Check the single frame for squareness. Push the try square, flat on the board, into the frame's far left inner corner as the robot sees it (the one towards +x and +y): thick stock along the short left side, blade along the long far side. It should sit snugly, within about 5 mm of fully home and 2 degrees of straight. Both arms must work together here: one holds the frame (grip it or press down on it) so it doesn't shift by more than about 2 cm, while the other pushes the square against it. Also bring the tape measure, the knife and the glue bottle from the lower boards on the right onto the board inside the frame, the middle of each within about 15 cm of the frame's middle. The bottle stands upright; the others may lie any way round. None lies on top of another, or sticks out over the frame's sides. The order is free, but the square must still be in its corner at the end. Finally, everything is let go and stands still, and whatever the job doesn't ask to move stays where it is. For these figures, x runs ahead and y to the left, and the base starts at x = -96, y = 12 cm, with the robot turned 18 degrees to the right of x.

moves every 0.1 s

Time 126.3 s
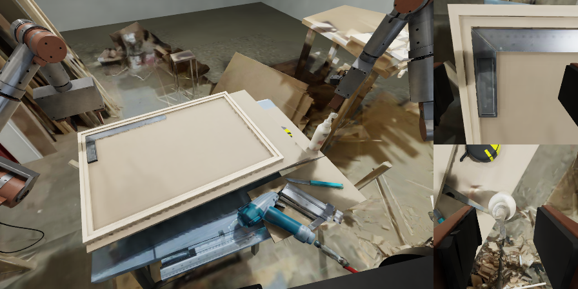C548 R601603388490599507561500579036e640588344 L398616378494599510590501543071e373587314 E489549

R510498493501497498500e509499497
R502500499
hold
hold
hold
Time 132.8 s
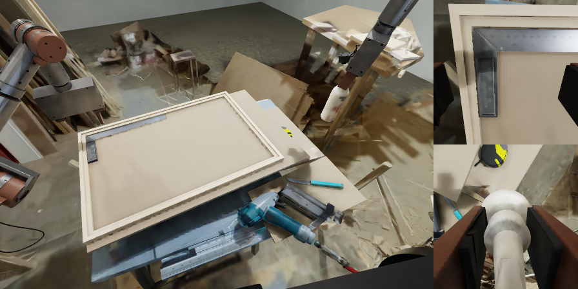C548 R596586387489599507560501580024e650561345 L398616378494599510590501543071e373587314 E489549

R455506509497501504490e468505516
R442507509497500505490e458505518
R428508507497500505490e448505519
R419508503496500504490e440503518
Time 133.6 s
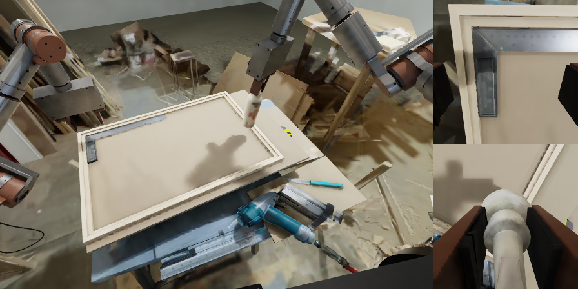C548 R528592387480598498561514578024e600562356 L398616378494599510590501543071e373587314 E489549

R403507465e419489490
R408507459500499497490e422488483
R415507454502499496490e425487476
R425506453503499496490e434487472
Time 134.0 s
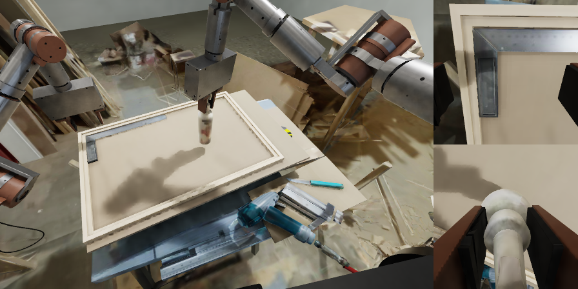C548 R491596370485599499562510578024e568557349 L397616378494599510590501543071e373587314 E489549

R435507453504498496490e442488470
R444506453505498497490e449489468
R455506457504499497490e459491471
R465505464504499497490e467492474
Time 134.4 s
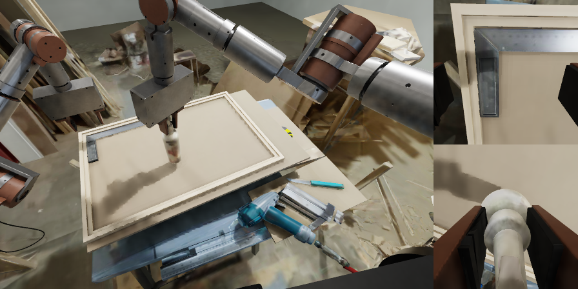C548 R468598352489599505561502579024e548553338 L397616378494599510590501543071e373587314 E489549

R477503475503499498490e478495481
R487502485e488498489
R495501494e496500497
hold
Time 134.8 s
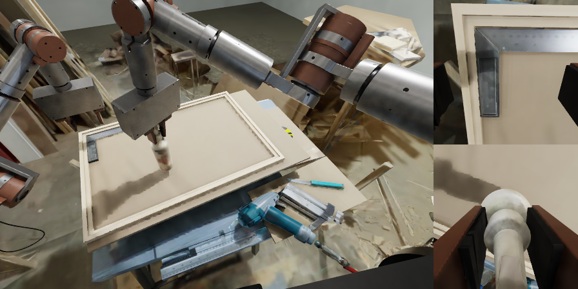C548 R463599347491599507560500580024e542551333 L398616378494599510590501543071e373587314 E489549

hold
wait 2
R499506500501500500490
R499511501
R500510501
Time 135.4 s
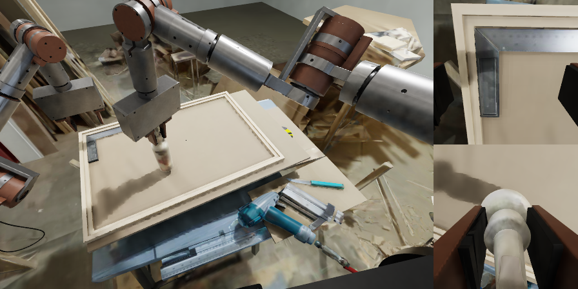C548 R463601347491599508560499580024e542553333 L398616378494599510590501543071e373587314 E489549

R500508500
R500506499
R500506500
R500504500500501501514
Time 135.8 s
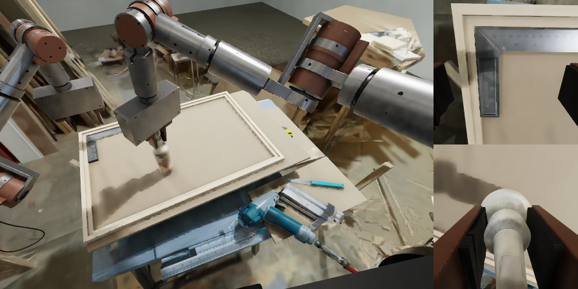C548 R463604347491599508561499580028e543554333 L398616378494599510590501543071e373587314 E489549

R500501500500501501512
hold
hold
hold
hold
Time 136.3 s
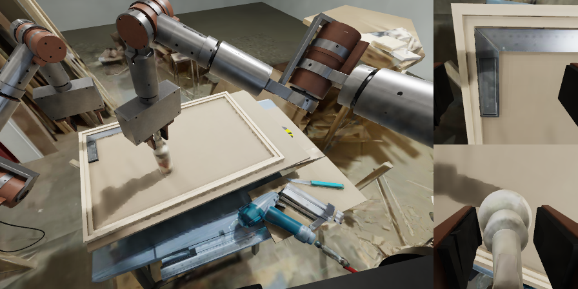C548 R463604347490599508561499579036e543555333 L398616378494599510590501543071e373587314 E489549

R500495500500500499514
R500489500500500500514
R500487500
R500488500
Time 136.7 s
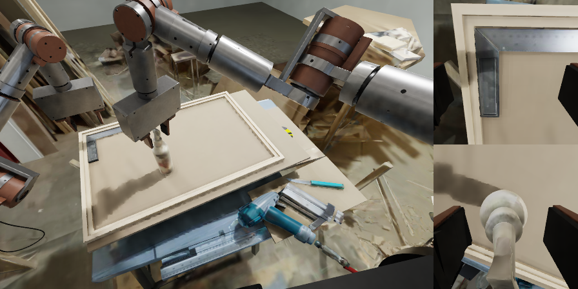C548 R463600347490599509561499579050e543552333 L397616378494599510590501543071e373587314 E489549

R500487500
R500487500e499486498
R499487500e499485498
R500487501
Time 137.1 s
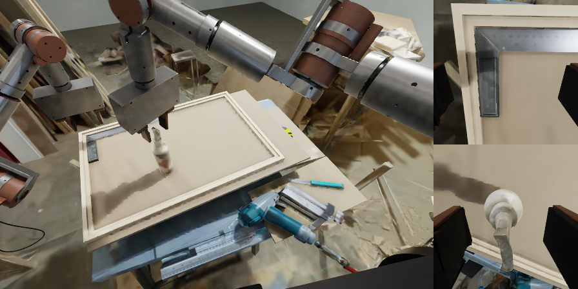C548 R463595348490599509561499579050e542547332 L397616378494599510590501543071e373587314 E489549

R500487500
R500487500
R500487500
R500488500
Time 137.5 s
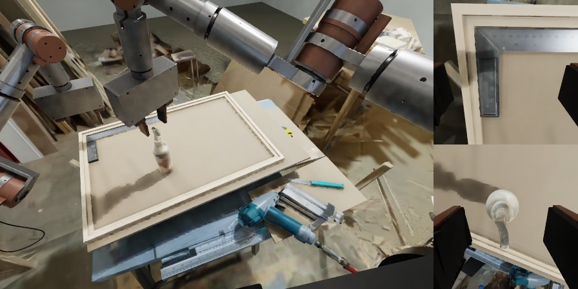C548 R463589348490599509561499579050e542543331 L397616378494599510590501543071e373587314 E489549

R500488500
R499487500
R499487500500499500490
R500488500500499500490
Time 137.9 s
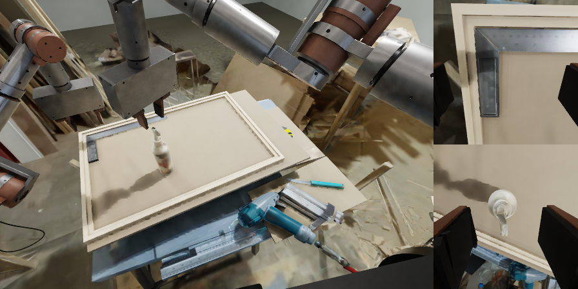C548 R463584348490599509561499579041e541539330 L397616378494599510590501543071e373587314 E489549

R500493500
R500498500
hold
hold
R501499503e501499501
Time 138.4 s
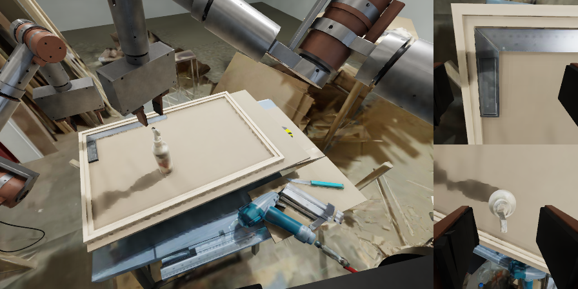C548 R463583348490599509561499580040e542538330 L397616378494599510590501543071e372587314 E489549

R506497514503499501500e508499508
R513496529506498502500e519500518
R522495542508498503500e529500526
R532496552510497503500e541501532
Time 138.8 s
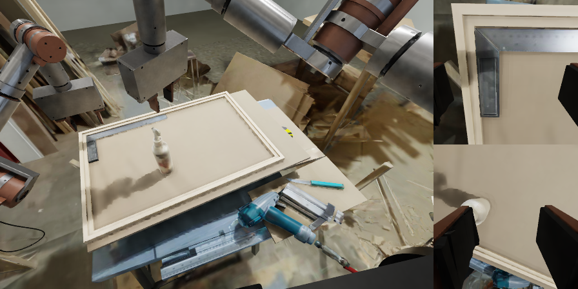C548 R470580361486597518558493581040e551538337 L398616378494599510590501543071e373587314 E489549

R542499556510495501500e549501534
R554504558511494499500e560501535
R565511555511493498500e570502533
R576520549510492495500e579503529
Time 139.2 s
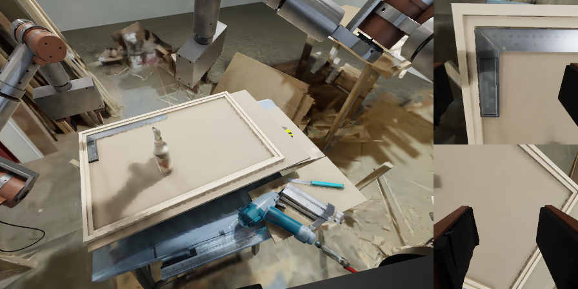C548 R494583384485594532548479585040e578538350 L398616378494599510590501543071e373587314 E489549

R586529538507492493500e584503522
R594537525504491492500e589504513
R599544510501491490500e591505504
R600549493497491490500e587506495
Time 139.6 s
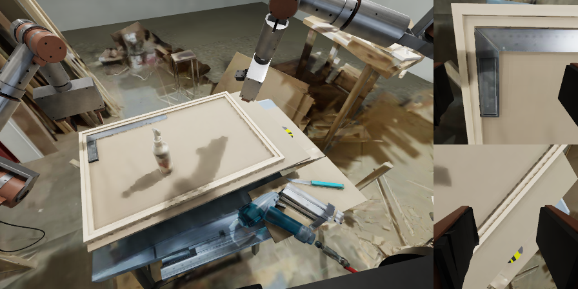C548 R533599391492594534532470590040e614540354 L398616378494599510590501543071e373587314 E489549

R601553477494491491500e587506486
R595553462491492492500e580506478
R589550449489493493500e574506472
R577543442488494495500e564505469
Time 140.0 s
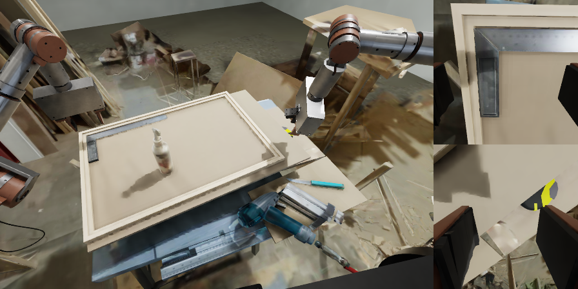C548 R572621372499598520516481597040e647542345 L398616378494599510590501543071e373587314 E489549

R565536438488495497500e556505467
R551528441489497498500e544504470
R539521448490497499500e534503474
R527514459492498500500e525503479
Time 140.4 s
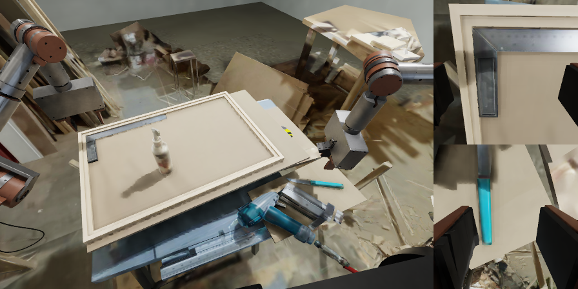C548 R592633348500600504511496599040e665544333 L398616378494599510590501543071e373587314 E489549

R515507476495499500500e514502487
R506503491e505501495
R501501499
hold
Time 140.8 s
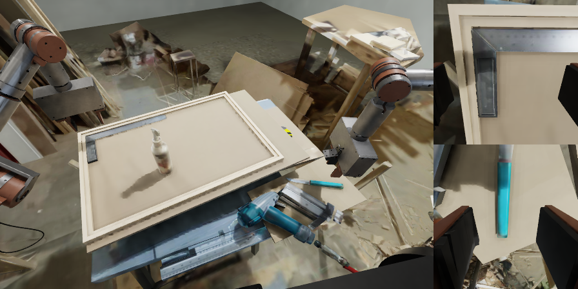C548 R594634344500600501510499600040e668544331 L398616378494599510590501543071e373587314 E489549

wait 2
R500506499500501500490
R499511499500501500490
R499513499
R499513499500501500500
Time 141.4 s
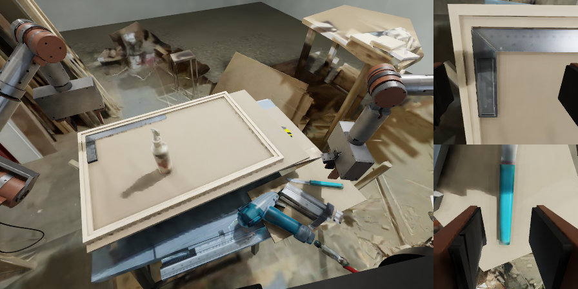C548 R593638343500600501510500599030e667546331 L398616378494599510590501543071e373587314 E489549

R499513499
R500513499500501500500
R499513499
R499514498500501500500e495499505
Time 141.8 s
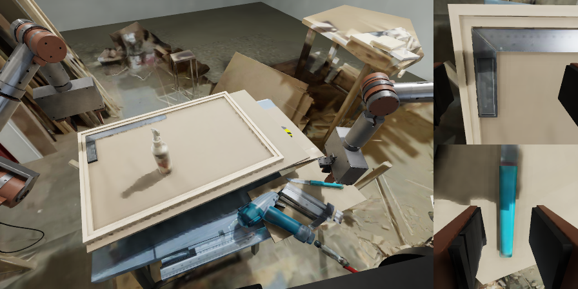C548 R593644343499600501512500599030e666547333 L398616378494599510590501543071e373587314 E489549

R499513498e495498505
R500512500500501500500
R500513499
R500514499
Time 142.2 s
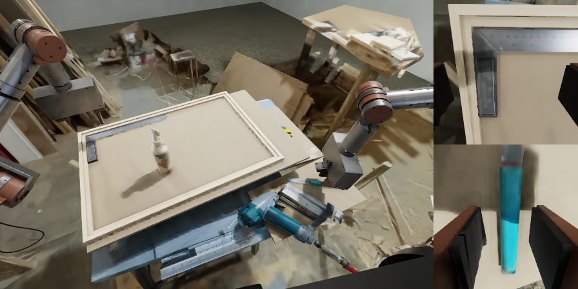C548 R592649343499600501513499599030e665548334 L398616378494599510590501543071e373587314 E489549

R500512499
R500510499
R500509500
R501508500
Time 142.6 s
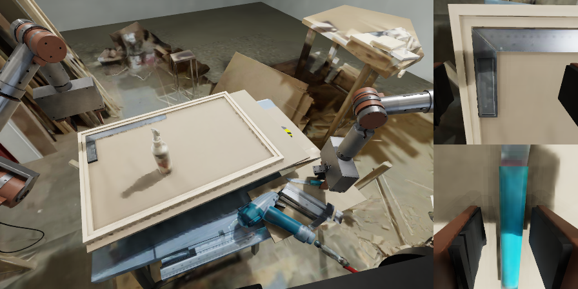C548 R592653343499600501513499599030e663549335 L398616378494599510590501543071e373587314 E489549

R501504499500501499478
R500501499500501499478e497496502
R499500500500500500491
R500500500500500500491
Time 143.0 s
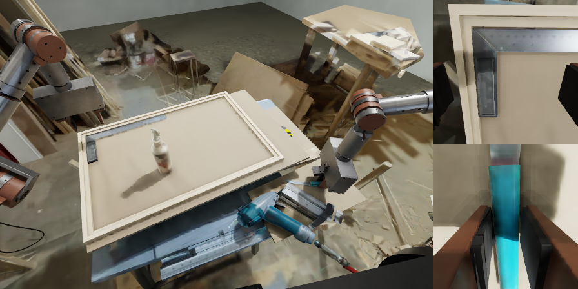C548 R592654343500600501513499599017e663548336 L398616378494599510590501543071e373587314 E489549

R500500500500500500491
R501495500
R501489499
R502488497
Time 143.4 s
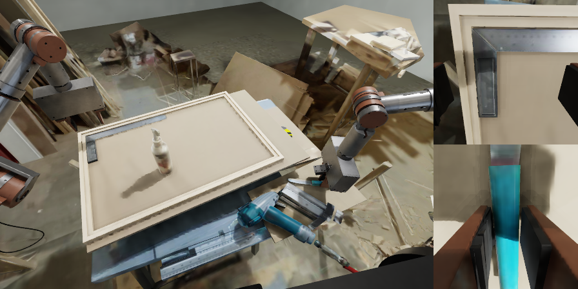C548 R593651342500600501514499599017e663547335 L398616378494599510590501543071e373587314 E489549

R503489494
R503489493
R503490493
R503489494
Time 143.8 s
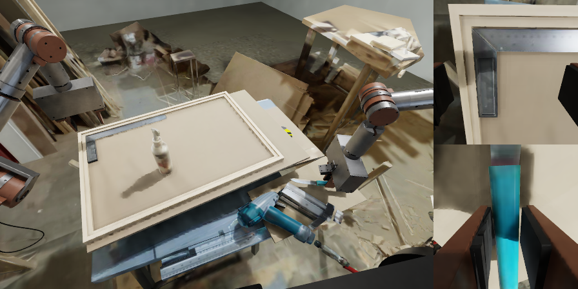C548 R594647339500600501513499599017e666545333 L398616378494599510590501543071e373587314 E489549

R503488496
R501487498e503489495
R500487500e501488497
R500486501
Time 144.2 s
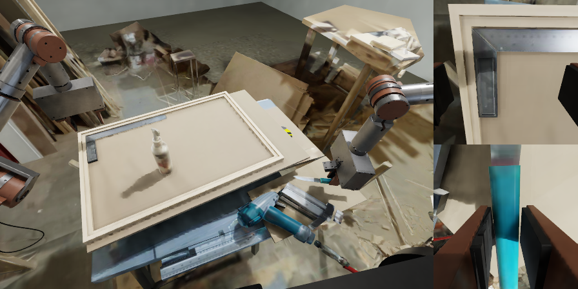C549 R595641338500600501514499599017e667542331 L398616378494599510590501543071e373587314 E489549

R500486501
R499487501
R499486501
R500486500
